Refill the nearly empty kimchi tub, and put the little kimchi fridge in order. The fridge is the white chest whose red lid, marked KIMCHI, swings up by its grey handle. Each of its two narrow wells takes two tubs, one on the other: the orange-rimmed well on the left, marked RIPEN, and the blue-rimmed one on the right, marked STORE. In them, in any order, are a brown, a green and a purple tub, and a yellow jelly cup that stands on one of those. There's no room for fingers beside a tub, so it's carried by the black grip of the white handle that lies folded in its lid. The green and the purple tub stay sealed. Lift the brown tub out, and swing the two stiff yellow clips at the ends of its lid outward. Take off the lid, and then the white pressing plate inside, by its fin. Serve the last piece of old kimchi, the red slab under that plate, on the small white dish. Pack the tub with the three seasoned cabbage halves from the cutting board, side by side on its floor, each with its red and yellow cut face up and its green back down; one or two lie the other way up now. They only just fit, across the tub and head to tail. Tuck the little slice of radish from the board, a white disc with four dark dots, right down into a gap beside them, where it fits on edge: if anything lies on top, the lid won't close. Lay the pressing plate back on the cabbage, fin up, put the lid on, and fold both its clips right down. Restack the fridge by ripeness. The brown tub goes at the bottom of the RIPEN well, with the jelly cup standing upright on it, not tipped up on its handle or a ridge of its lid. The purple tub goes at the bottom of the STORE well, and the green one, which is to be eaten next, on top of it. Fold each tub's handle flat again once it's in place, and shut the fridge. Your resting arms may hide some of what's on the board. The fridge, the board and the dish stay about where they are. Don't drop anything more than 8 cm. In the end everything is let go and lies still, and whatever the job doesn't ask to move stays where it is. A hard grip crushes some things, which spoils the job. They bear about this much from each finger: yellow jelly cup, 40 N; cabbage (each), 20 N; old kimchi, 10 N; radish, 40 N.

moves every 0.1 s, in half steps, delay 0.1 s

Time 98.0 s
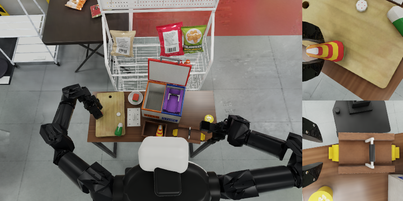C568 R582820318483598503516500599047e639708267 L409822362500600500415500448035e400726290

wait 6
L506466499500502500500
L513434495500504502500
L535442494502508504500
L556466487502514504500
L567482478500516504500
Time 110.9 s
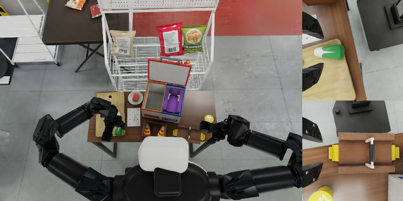C568 R582820318483598503516500599047e639708267 L446813331500600500402500522058e393710287

L495514505
L495512505
L495512505
L495508507e500512496
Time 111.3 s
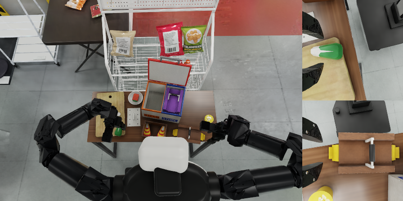C568 R582820318483598503516500599047e639708267 L446816330500600499402500522058e393712287

L495502507e498510496
L497498506
L495496505
L495496507
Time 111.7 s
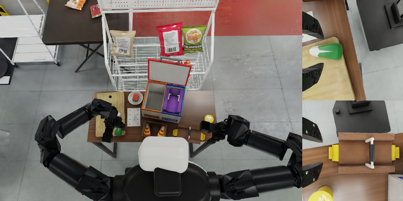C568 R582820318483598503516500599047e639708267 L446817330500600499402500522058e393713287

L497496506
L497498506
L498498504
hold
hold
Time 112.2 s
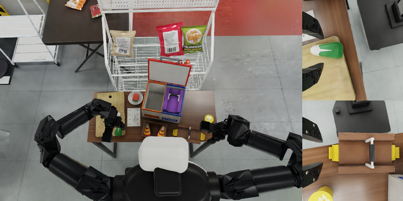C568 R582820318483598503516500599047e639708267 L445816331500600500402500522058e393713286

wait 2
L503504504500496500495
L505506509500492500495
L503516504
L502522500
L502522498
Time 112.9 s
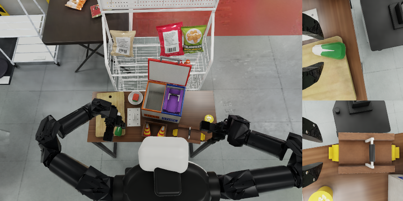C568 R582820318483598503516500599047e639708267 L446818333500600501402500518054e393714287

L500516498
L500514498
L500516498
L500518496
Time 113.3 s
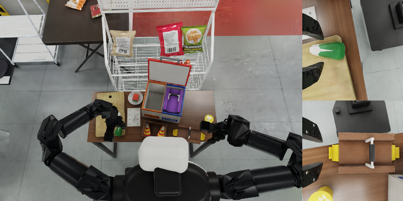C568 R582820318483598503516500599047e639708267 L446821333500600501402500518054e394715288

L500518496
L500512496
L500506498500500500495
L500504498500500500495
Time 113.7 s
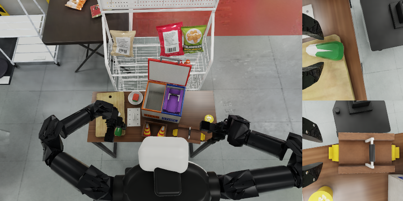C568 R582820318483598503516500599047e639708267 L446823333500600501402500518053e395716288

L500504496500500500491
L500502496500500500491
L500502496498500500491
L500502498498500500491
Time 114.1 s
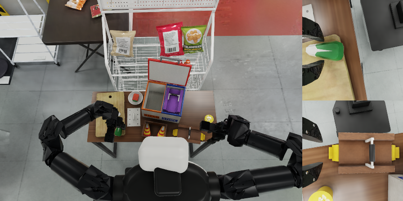C568 R582820318483598503516500599047e639708267 L446823333500600501402500518044e395716288

L500502500500500500491
L502500500500500500491
L500500500500500500493
L500500500500500500495
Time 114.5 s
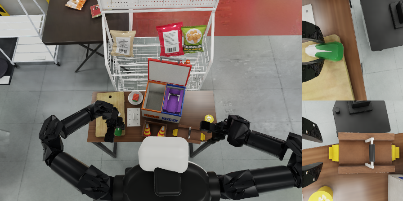C568 R582820318483598503516500599047e639708267 L446824333500600501402500518037e395716288

L500500500500500500495
L500500500500500500495
L500500500500500500506
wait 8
R476490501502500514500 L506470499502504496500
R453480502505500527500 L510440499505506493500
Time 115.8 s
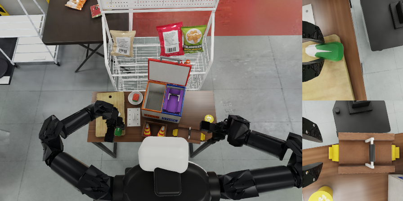C568 R581820318481598503516500599047e640708266 L446823332500600500402500519037e394716287

R461482503503502523500 L509440505507506493500
R455480505503502527507 L520458504512512485500
R441474507506500535507 L532470498517520476500
R467484504506502521506 L518482500512512485500
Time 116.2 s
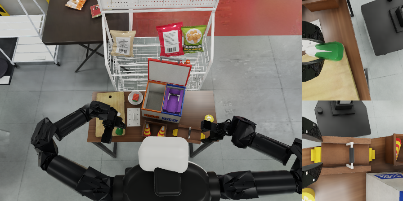C568 R569815319460592506516500599050e641707261 L450813332511599507404509527037e390712283

R468486500504502521507 L518484498510512487500
R444476499504500533505 L532480498515520478500
R466486500501500522500 L519486496512512485500
R468488500502502520505 L517486496512512487500
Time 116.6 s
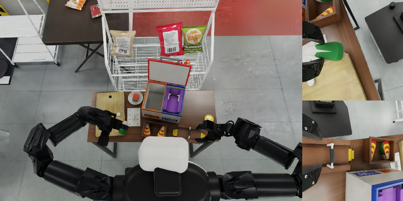C568 R560810319443581510516499599057e641708257 L456810331525596514410518539037e386711276

R445478501504502533500 L532480498517520478500
R464488498503500523500 L518486500512512485500
R468490496502500520500 L518486498510510485500
R443476501504500531500 L534478498515518478500
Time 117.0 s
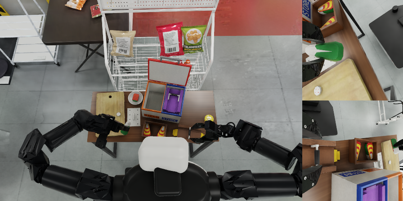C568 R551806320430570512517499599060e641708258 L461807331538591518417525549037e384710271

R464490498502500520500 L518486498512512487500
R464492496502500520505 L519486496512512485500
R445478501504502533505 L533480496517520476500
R464490496501500522505 L517490496510512485500
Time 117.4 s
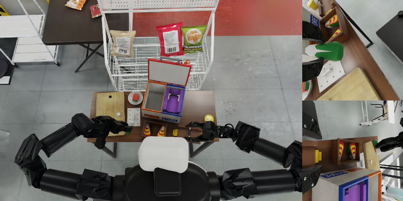C568 R541800321417554515517499599062e640710262 L467803330553582522427530562037e382710265

R466494494502500520500 L519490494510512487500
R445478501506500531500 L533480496517518478500
R462490495502498520500 L519488494510512485500
R464494496500500520500e485538522 L519490492510512485500
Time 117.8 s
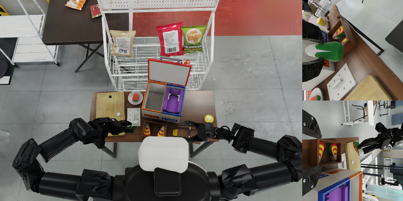C568 R531796321408537516517499599066e637715271 L472800330565573522439533572037e381710261

R446478500504502533500e474554533 L533480496515520478500
R460488497503500523500 L517492494508512487500
R464492498501500522500 L516492498510512487500
R447476506504500533500 L532480498517518478500
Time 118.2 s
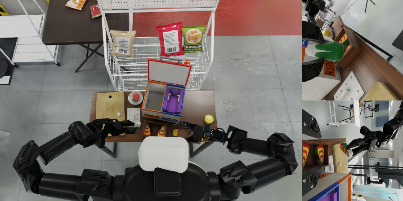C568 R523792321403519518518499598066e633723276 L477797329575563520451533581037e381711260

R458490497502498520500 L521492494510512485500
R474498499503500512500 L521492492510514485500
R473488503504502517500 L533480496517520476500
R478492497501500512500 L537482492517522474500
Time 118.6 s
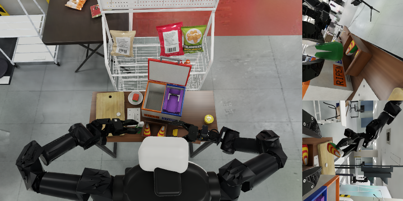C568 R515788322402503518518500598066e628730282 L483793328586549516466530589037e382713261

R494502499 L535484490517522476500
L537482492517522474500
L537482492517522474500e521546527
L537482492517522474500e525550527
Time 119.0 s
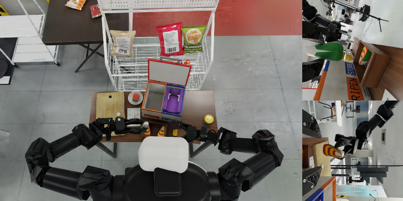C568 R513788322402500518518500598066e626733283 L490788326595530506487522597037e385719267

L537480494517520474500
L525490497510512485500
L521490496508512487500
L520484498512514485500
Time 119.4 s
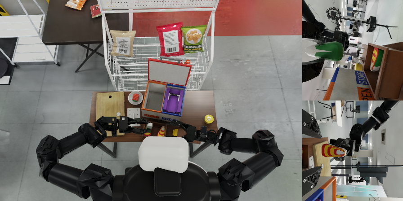C568 R513788322402500518518500598066e626733283 L496785325599515496502514599037e389728272

L524486499510512485500
L516490500507508489500
L512492499505506491500
L512492501507506491500
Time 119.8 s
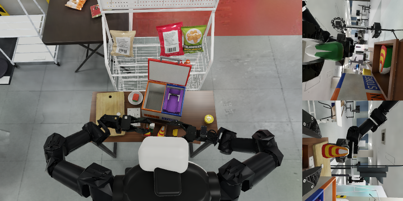C568 R513788322402500518518500598066e626733283 L500783324599506489511507599037e393732276

L514492500507508491500
L514490500507508491500
L514490502507506491500
L508492501503504494500
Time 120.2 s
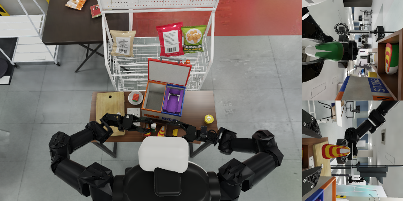C568 R513788322402500518518500598066e626733283 L502781324599501483517501599037e397736278

L504496500
hold
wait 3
R477500503504500498500
R461500505506500499500
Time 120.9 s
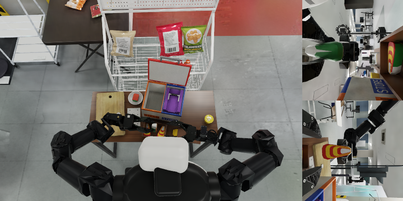C568 R513788322402500518518500598066e625733283 L503781323598499482518500598037e398737279

R457496505506498501500
R475498503
R481500504
R481502506
